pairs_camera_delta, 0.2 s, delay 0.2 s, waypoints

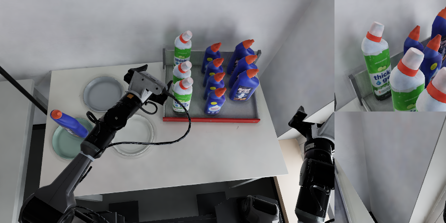R 426 19 674, 40 -55 73, 89 41 -17, 93. L -31 -110 747, 52 -64 57, 83 54 -15, 92. Camera 974, 0 -39 -92

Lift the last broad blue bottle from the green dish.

R: position x=-1 y=+0 z=+0 rotation rx=-0.1 ry=+0.0 rz=-0.1 grip=+1 | L: position x=-61 y=+1 z=+14 rotation rx=-2.1 ry=+2.4 rz=-2.5 grip=+1
